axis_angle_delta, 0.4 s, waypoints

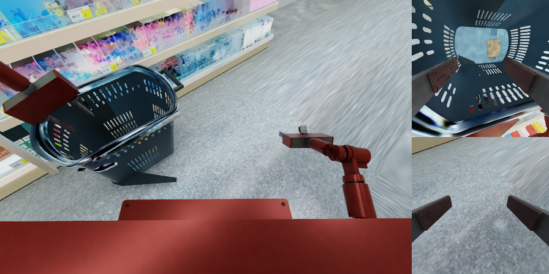R 600 -412 191, 73 -1 -68, 0 -100 2, 94. L 524 444 390, 16 -19 -97, 59 -77 25, 76. Base. Camera 114 -1 882, 56 0 -83, -1 -100 0

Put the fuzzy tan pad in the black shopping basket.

right position: 0.0 -0.1 0.1; rotation: 0.08 0.89 0.46 0.1
left position: -4.0 5.9 9.2
base: 0.0 0.0 0.0
